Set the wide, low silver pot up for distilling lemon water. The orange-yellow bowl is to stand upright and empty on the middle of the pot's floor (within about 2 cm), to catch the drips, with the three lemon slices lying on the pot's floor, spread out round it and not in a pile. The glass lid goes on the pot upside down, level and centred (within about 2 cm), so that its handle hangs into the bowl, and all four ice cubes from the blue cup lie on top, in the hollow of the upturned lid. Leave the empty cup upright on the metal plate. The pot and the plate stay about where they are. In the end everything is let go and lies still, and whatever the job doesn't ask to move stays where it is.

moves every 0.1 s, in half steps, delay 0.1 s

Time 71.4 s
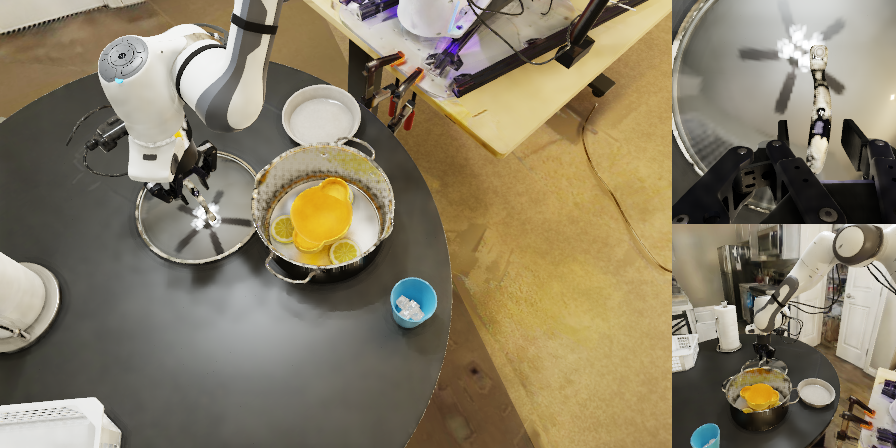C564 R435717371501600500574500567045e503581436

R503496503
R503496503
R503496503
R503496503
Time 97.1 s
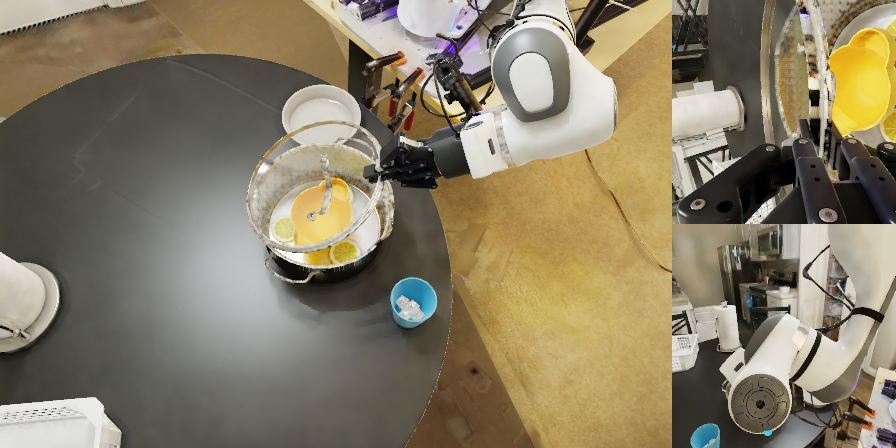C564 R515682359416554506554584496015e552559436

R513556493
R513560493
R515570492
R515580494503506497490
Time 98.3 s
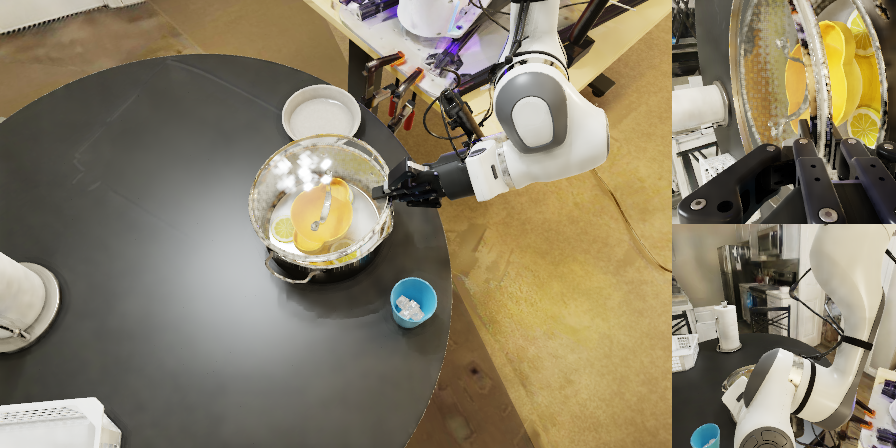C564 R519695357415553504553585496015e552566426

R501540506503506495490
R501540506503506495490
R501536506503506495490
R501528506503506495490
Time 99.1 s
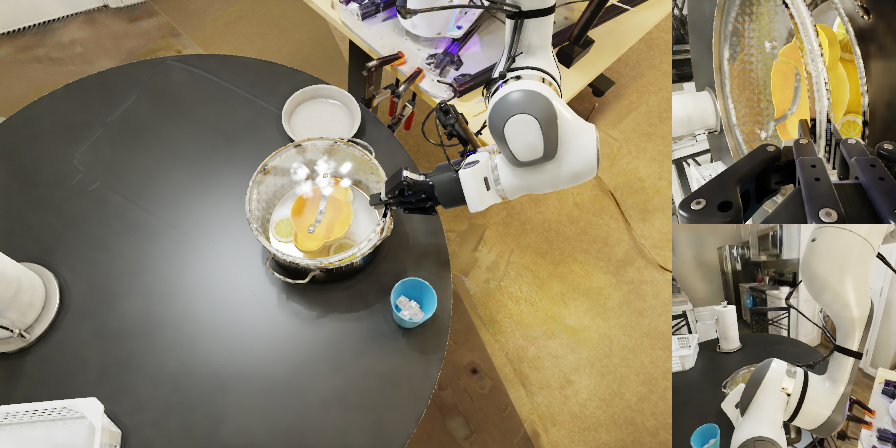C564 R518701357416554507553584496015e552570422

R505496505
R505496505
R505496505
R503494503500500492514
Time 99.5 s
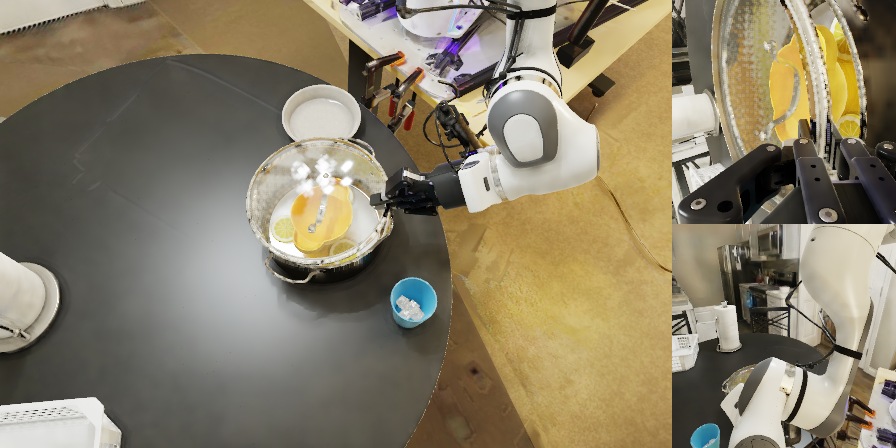C564 R519701357416554508554584495015e551569423

R503490503499498486500
R501488504499498480508
R497484505498496476500
R499484506498496474500
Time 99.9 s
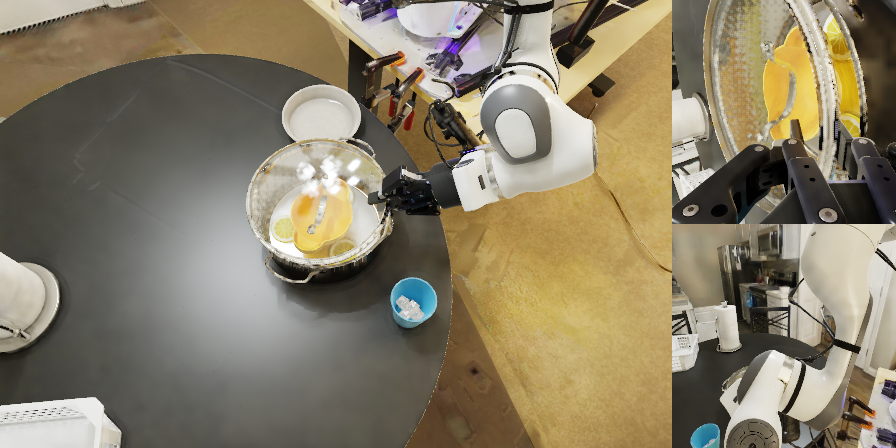C564 R519701357422562508562578493022e550567425

R494478508498496476505
R490476511499496478510
R490474511499496478509
R498478511500496482506
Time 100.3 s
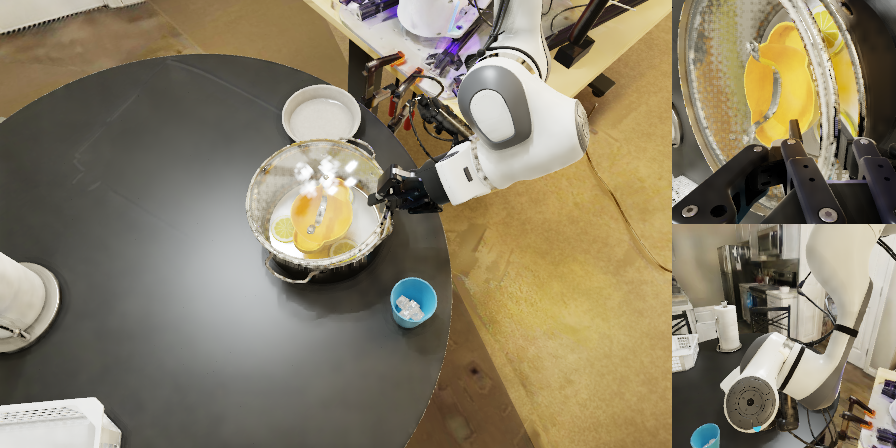C564 R519700356432573507572568492033e547564430

R507480511501496487500
R513484511501496494500
R519488510
R521490509
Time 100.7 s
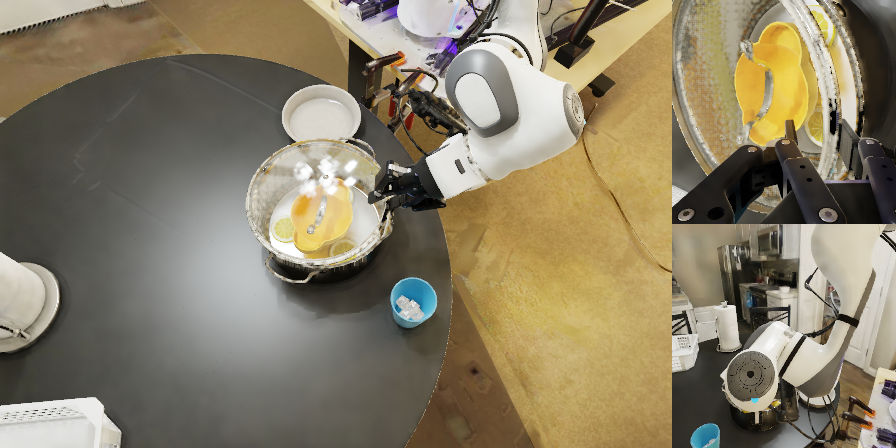C564 R521699356437578506577563491035e547561433

R520490507
R518490508503496503500
R521494509503498505500
R521502511503498505500
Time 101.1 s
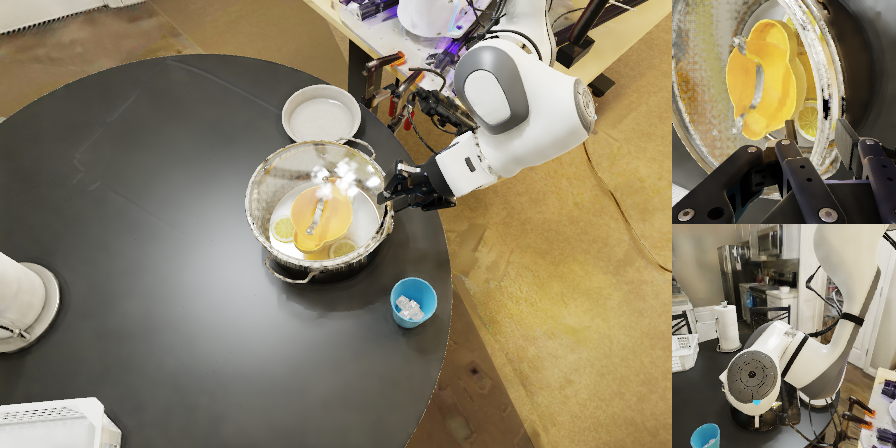C564 R525698355438578505578562492035e547561433

R520508514506498507500
R516512515504500507500
R513516513504500507500
R508516515504502507500
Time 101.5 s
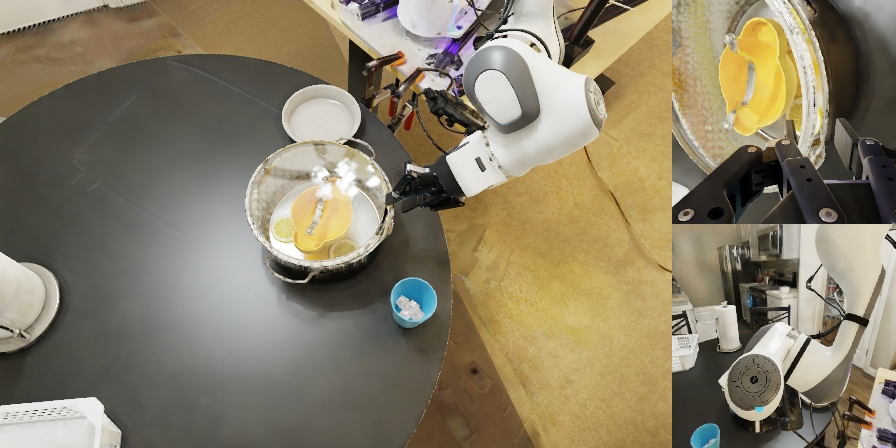C564 R528699355438579504578562493035e548561433

R503516514504502507500
R499514513504504507500
R498512511504504507500
R498510511502504508500
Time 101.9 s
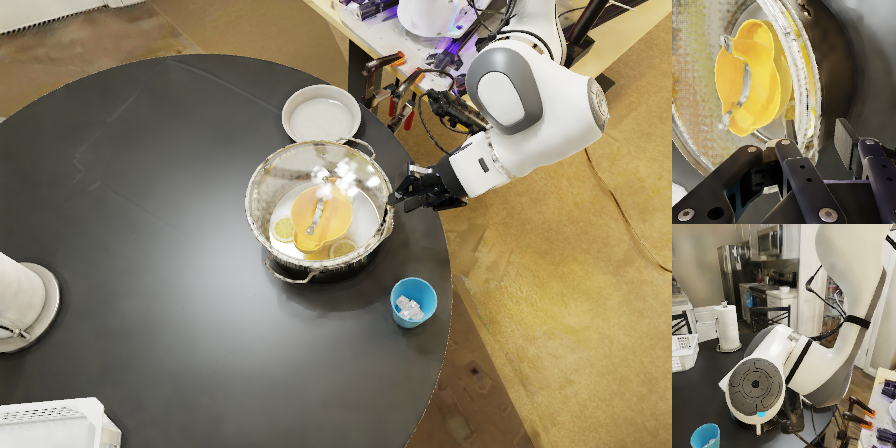C564 R529699356438579505578562494035e549561433

R498510509501502506500
R499508506
R499506502
R496502499
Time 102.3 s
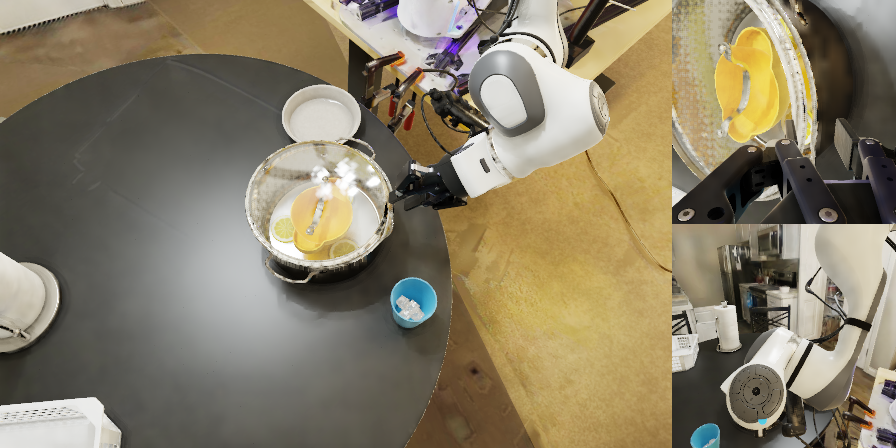C564 R529701357437577506577563493035e549562432

R495500495
R494498493
R494498493
R495498495
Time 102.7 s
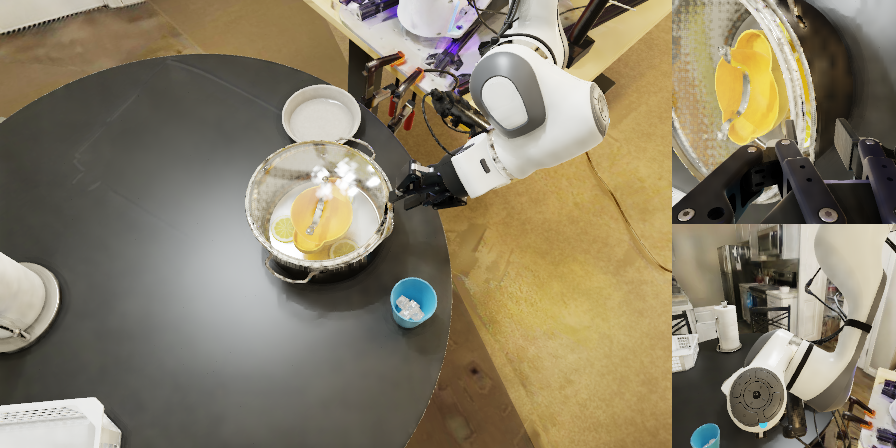C564 R529701357437577506577564493035e549562432

R497500497
hold
hold
hold
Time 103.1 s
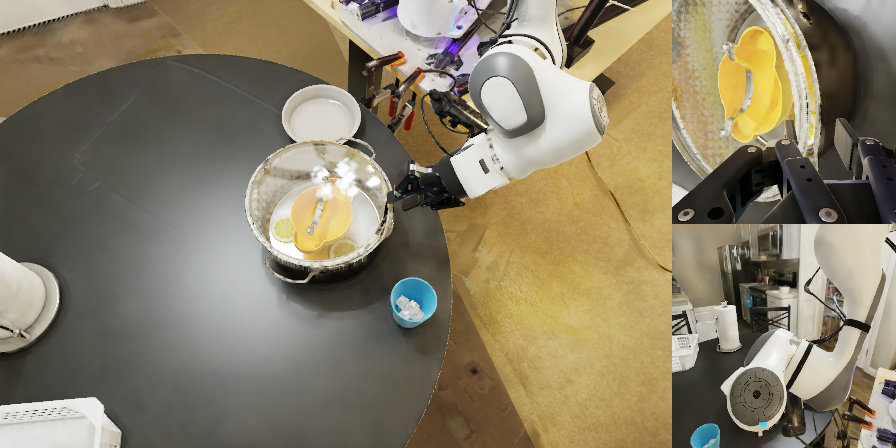C564 R528700357436577506576564494035e549562432

hold
R506488499
R510474498
R521446493504494501500
R529420493509488502500
R537406481523466503500
R539400472534446504500
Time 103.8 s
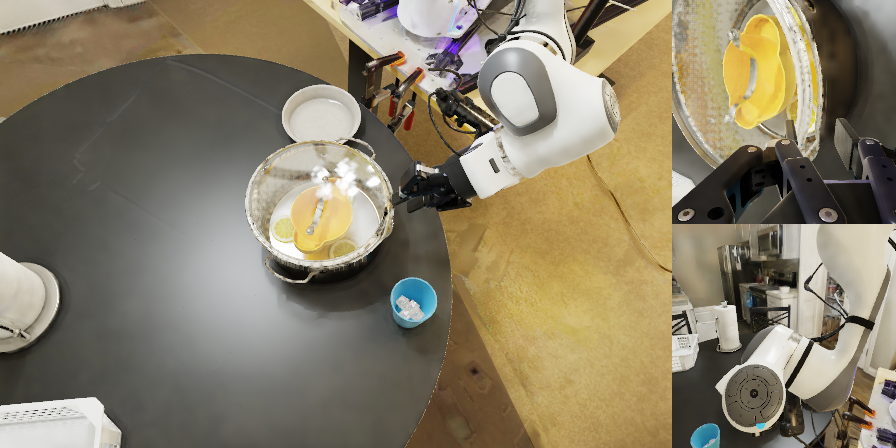C564 R531694353435576503576566500035e551560434

R540418460545432508515
R538438452552424510515
R537462442555422516527
R535478432556420518518
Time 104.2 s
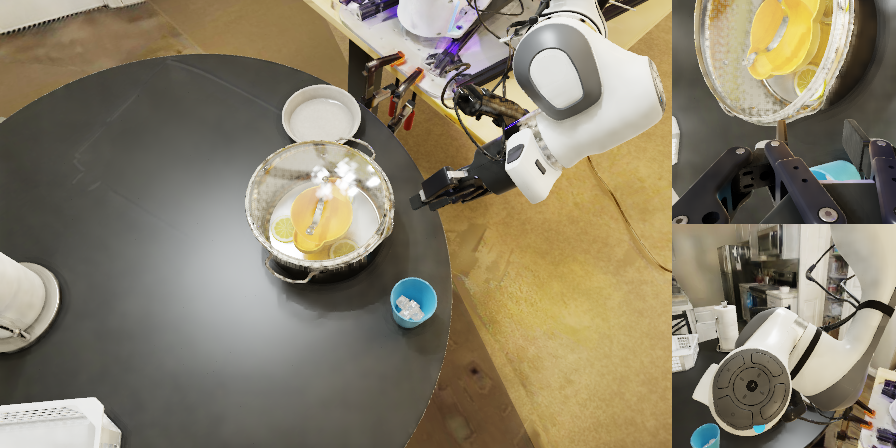C564 R537683345431573494565565539050e553559436

R535498430556420519534
R534514428557422521528
R529532433557422525523
R529544440560424527514
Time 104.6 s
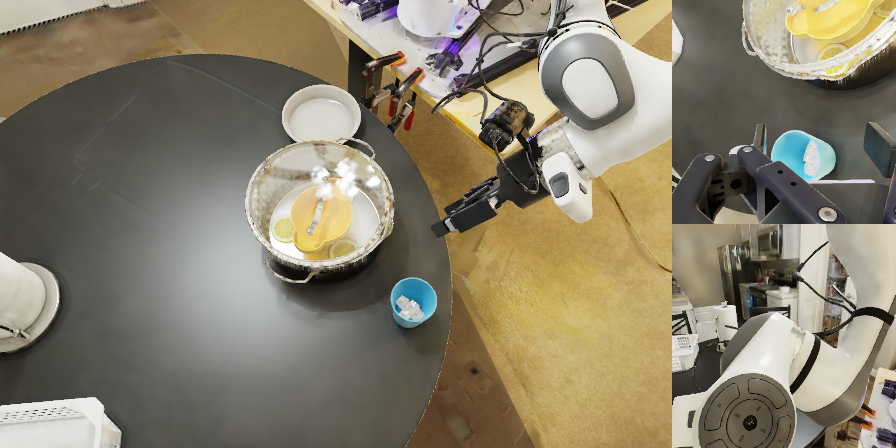C564 R542683335428568483534556576084e555562431

R525560449560426529505
R520568454559426531500
R515576459559428533500
R512582464558428535500
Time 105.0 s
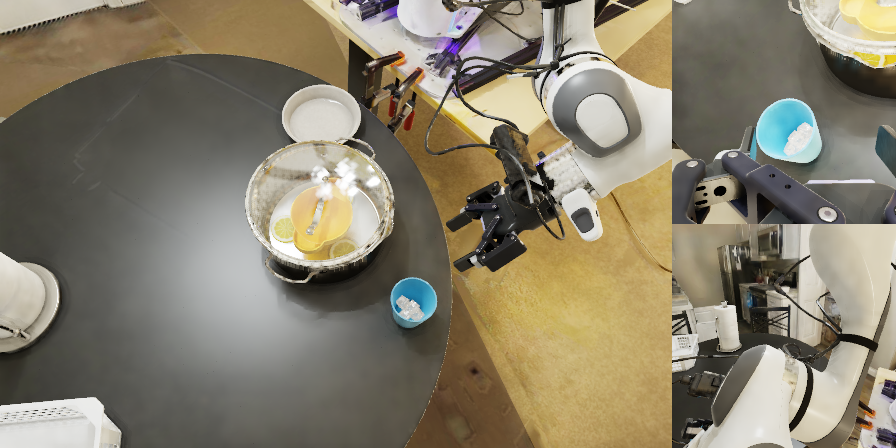C564 R546693328426562473494534594089e555569423

R509576471553436533500
R510570473548442530500
R507550480536456522500
R506534482528468516500
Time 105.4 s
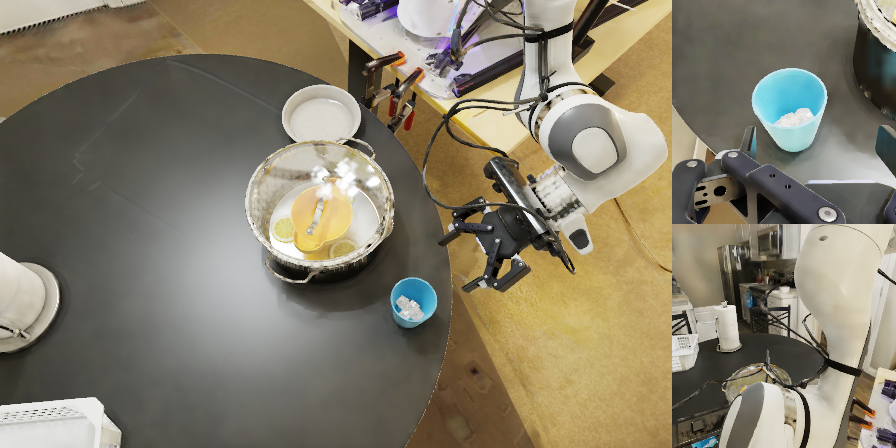C564 R547704325426558465463508592089e556575417

R505516486519480510500
R504506491512488505500
R502500493507494502500
R501498496506496501500
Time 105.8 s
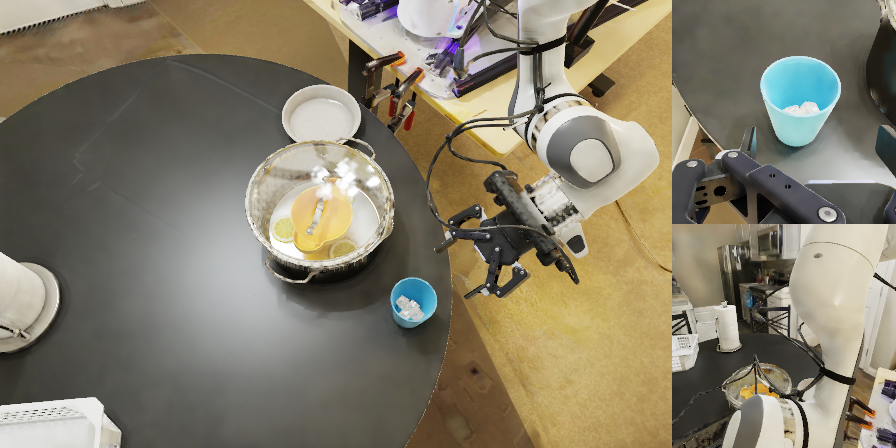C564 R548706324426557463456502590089e556578415

R501498498506496501500
hold
hold
hold
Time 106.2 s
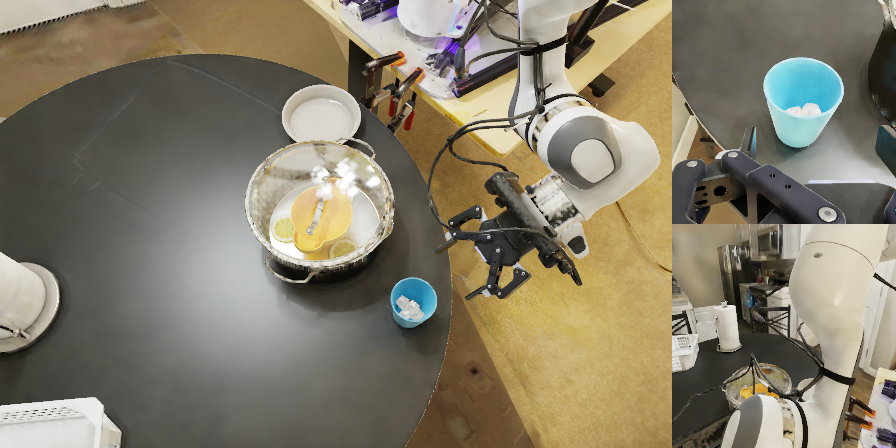C564 R548706323426557463455500589089e556578415

hold
hold
R496514499
R491524496
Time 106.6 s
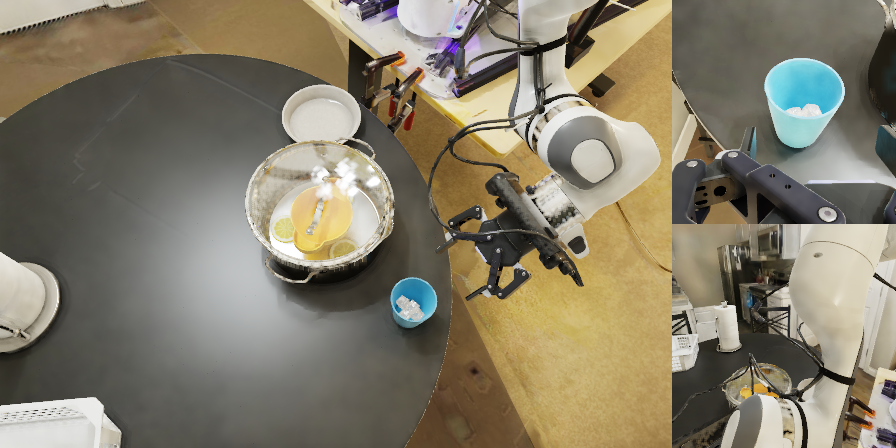C564 R548706323427557463454499589089e556578415

R479544491
R473560484
R468564477
R464562472
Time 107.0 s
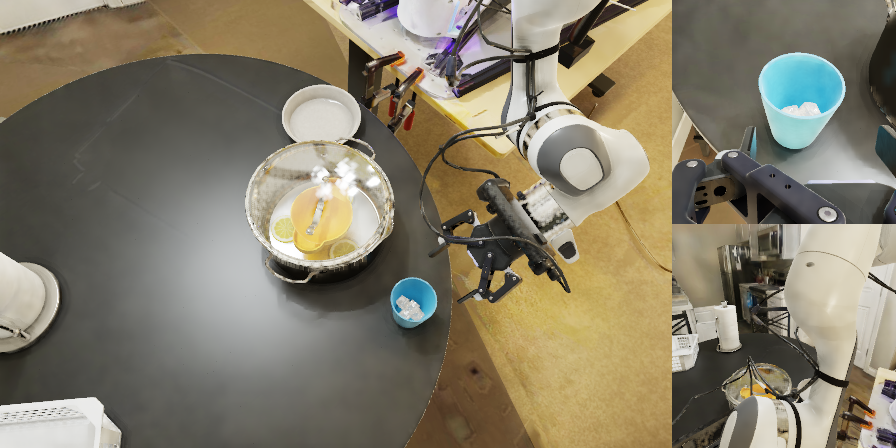C564 R544711323426558464455497589089e556581413

R463550468
R466538469495500497500
R475526475495500497500
R478518478495500497500
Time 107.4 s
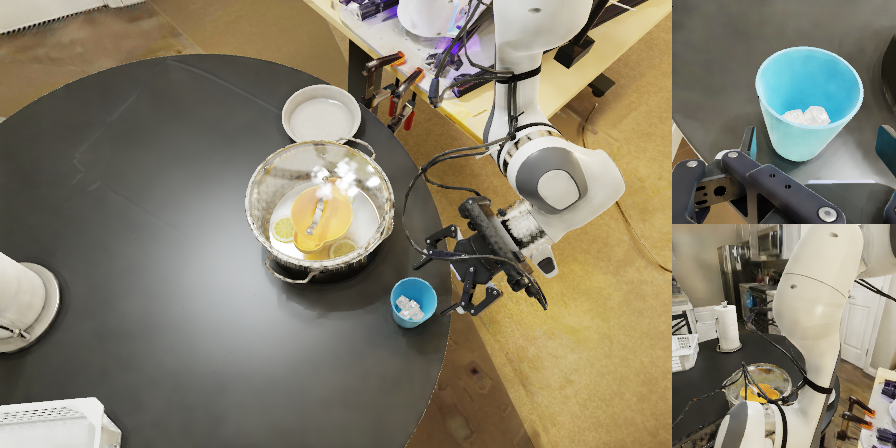C564 R538717319426557465455497589089e554586410

R481514480495500497500
R481512482
R482512484
R487512487
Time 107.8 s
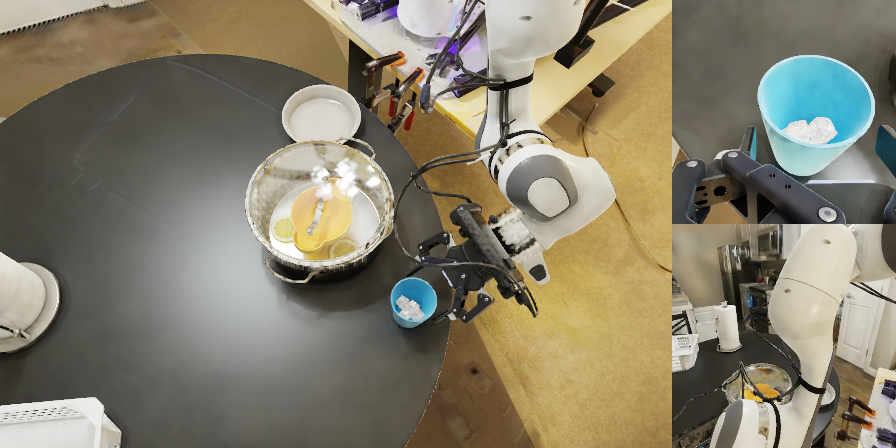C564 R535718317426557464455498589089e553588409

R487512487
R485512487
R485512487
R489510490
